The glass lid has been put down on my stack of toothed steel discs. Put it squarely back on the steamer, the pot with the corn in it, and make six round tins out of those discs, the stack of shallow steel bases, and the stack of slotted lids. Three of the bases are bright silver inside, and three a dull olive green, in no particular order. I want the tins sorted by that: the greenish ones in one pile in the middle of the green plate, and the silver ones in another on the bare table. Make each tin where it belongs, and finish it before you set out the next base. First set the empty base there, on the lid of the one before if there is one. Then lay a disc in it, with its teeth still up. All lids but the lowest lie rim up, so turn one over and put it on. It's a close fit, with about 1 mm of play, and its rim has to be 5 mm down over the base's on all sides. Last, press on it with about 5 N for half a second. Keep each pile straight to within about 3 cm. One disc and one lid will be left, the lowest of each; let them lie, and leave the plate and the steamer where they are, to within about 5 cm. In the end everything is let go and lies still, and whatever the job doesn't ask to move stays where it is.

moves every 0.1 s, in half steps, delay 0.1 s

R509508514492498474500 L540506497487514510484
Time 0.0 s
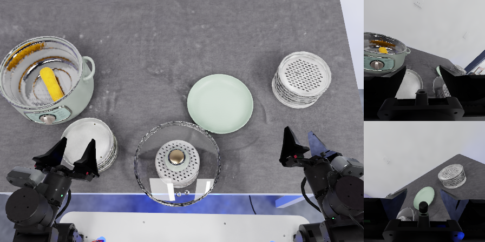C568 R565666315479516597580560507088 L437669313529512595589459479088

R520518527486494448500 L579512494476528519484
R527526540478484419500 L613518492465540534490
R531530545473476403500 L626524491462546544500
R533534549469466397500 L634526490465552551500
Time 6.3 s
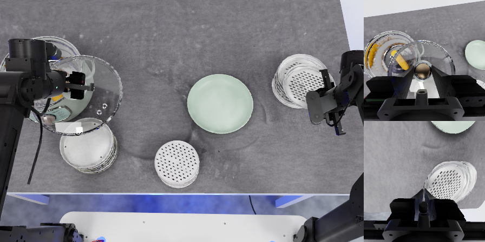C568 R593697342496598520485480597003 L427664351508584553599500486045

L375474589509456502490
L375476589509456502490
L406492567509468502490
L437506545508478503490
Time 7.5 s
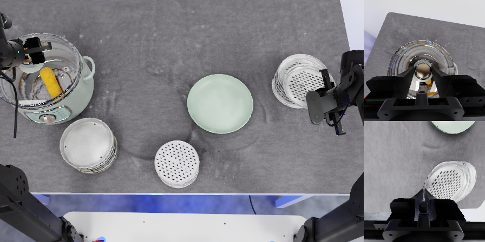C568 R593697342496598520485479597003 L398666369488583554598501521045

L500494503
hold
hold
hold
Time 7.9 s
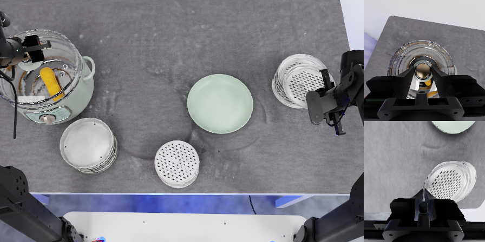C568 R593697342496598520485479597003 L398664370488582556598501521045

hold
R500494500500500500540 L501512498500500497490
R500490500500500500540 L501526498499500492490
R501480496529500504540 L501528498498500493490
R502472491560500510540 L503522500
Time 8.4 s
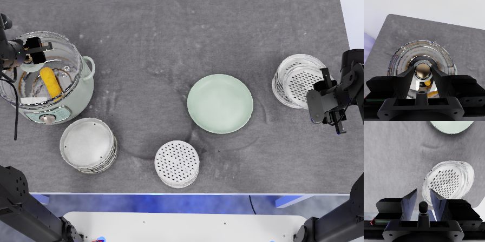C568 R593696342496597523485476596040 L399667370489583555598499520045

R501466506583500512540 L499516502
R500466527593500512526 L497514500
R497476535589498511510 L498508499
R499480539584500510500 L500508497
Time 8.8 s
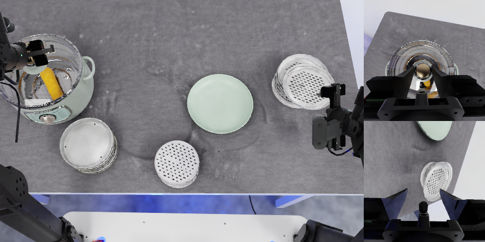C568 R593694340489576564489435575085 L398669370490583556598498520045

R497490548555500506500 L500504497
R498494556529502501500 L500504497
R498494550513502500500 L501504496
R499496539506504499500 L500504497
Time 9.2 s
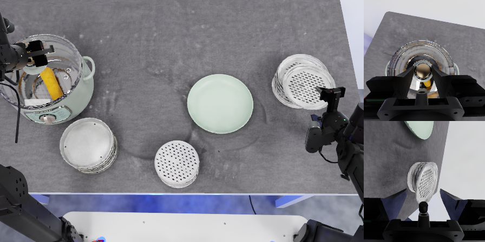C568 R591695347485554583491416554086 L398670370490582556598498521045

R501492528 L500504497
R503494520 L501504496
R504496511 L501504496
R505496506 L501504496
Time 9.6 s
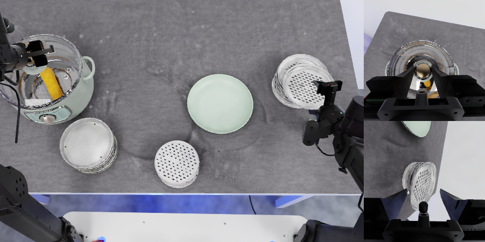C568 R591695352485553583491415553086 L398670370490582556598498521045

R505494504 L500502497
R505494504
R503496502 L500502497
R502496501
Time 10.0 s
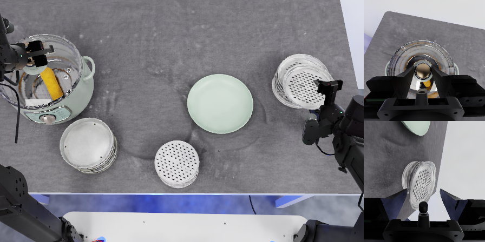C568 R591694352486553584492415552086 L398670370490582556598498521045

hold
hold
hold
hold
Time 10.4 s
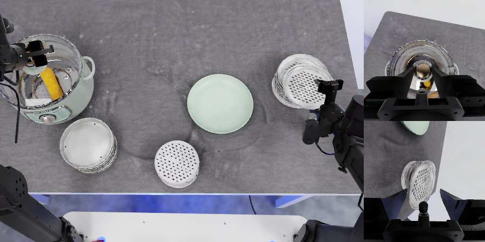C568 R591694352487553584492415552086 L398670370490582556598498520045

L500504497
R500492500500500500460 L500504497500500500540
R500486500500500500460 L501504498500500500540
R500476500499500502460 L501488498500500500535
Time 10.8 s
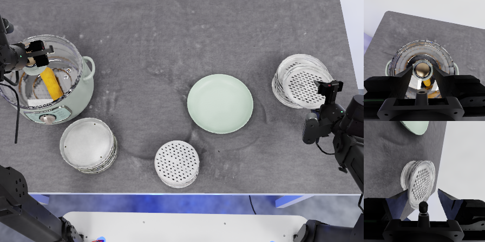C568 R591693352487552584492415552065 L398669369490582556598498521063

R498472499497500500460 L501480496498500499515
R498466499497500500460 L502452487
R500464497497500500472 L504436481
R500458497499500502491 L534474453494502498500
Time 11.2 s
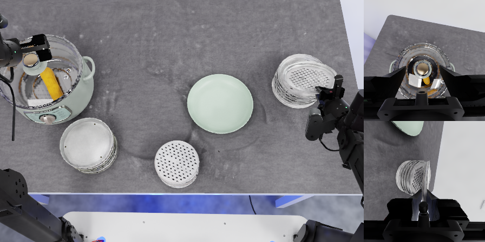C568 R591687353487552584492415552009 L398661368490582557598498521087

R500452497499500502492 L566528427488504493500
R500448497499500502492 L591558408485504494500
R500446497 L597554405488504496500
R495460496492518531492 L599550404491504498500
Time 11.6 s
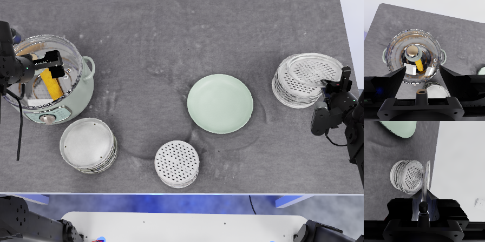C568 R591677353487552584492415551009 L411664354495586551598496517087

R491474496488536560492 L596552404491502498500
R486482495483554587492 L594554403493500500500
R485480496483562600492 L594554403496500502500
R487478498484566605492 L594552403498500503500
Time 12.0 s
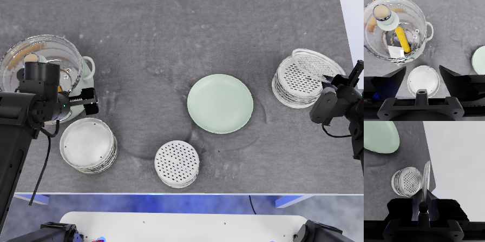C568 R590671352487553584535424554009 L431674334497589546599497513087

R487482498483568607492 L594552403499500504500
R487484498484568605492 L576546417501498506500
R486484499484568605492 L560540430502496504500
R487486500484568605492 L527522463502494504500
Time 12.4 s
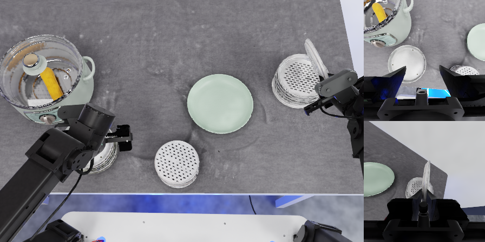C568 R587669352488554583590471532009 L449683317497589545600500508087

R488486499485568604492 L505508486502494501500
R488488499487570605492 L494502501
R488486499488570603492 L494502501
R489486502488570603492 L494504501
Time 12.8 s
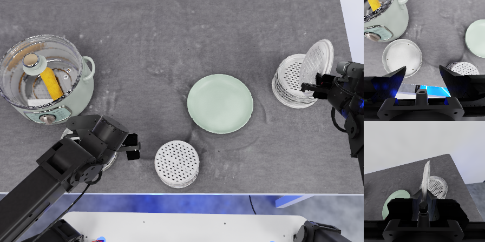C568 R583667351488555583594534491009 L452684313496589545600499510087

R490488500488570603492 L496504499
R490492500489570602492 L497502500
R490492500489570602492
R490498500489570602492
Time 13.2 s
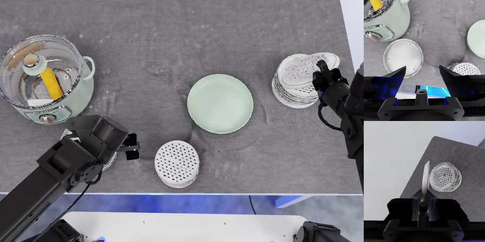C568 R580665351489555583543578455009 L451685313495589546599500511087

R493502500489570602492
R494504501492562588492
R496502502494554572492
R499498502497532540492
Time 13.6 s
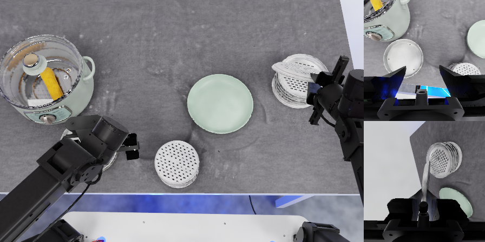C568 R578666351490555583474579444009 L451685313495589546599500511087

R503498502501514516492
R506498502
R506498502
R506496502
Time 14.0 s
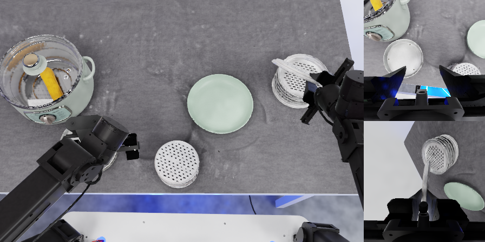C568 R577666351491555583458574447009 L451685313495589546599500511087

R506496502
R504498501
hold
hold
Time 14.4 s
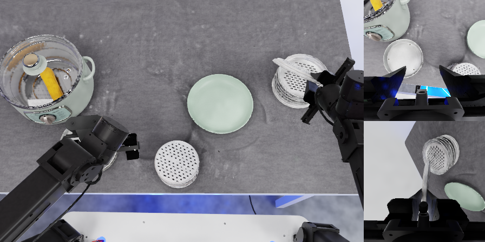C568 R578666351491554584458574448009 L451685313495589546599500511087

hold
hold
hold
L496522522500500500460
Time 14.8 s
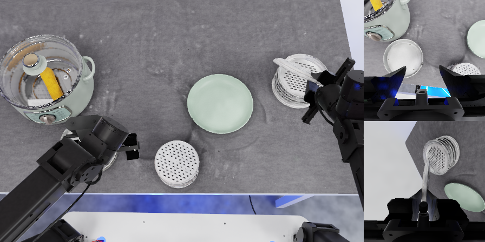C568 R578666351492554584459575448009 L451685313495589546599500511087

L492546544500500500460
L493556547500502500460
L500552540501504498469
L505540524502504497481
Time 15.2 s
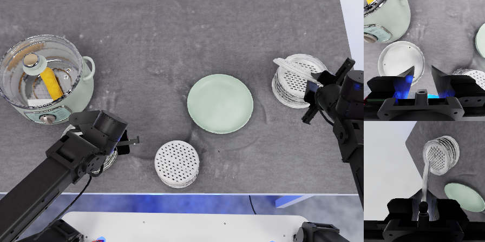C568 R578666351492554584459575448009 L449693320493589545599502513038

L504534511500504497493
L505518504
L504506501
hold
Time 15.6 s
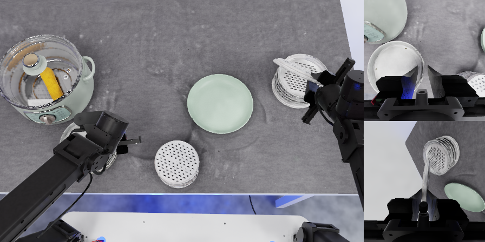C568 R578666351492554584459575448009 L449698322493589546599502511025

hold
hold
L503500500500500497476
L502500501501500498476
L502500501501500498488
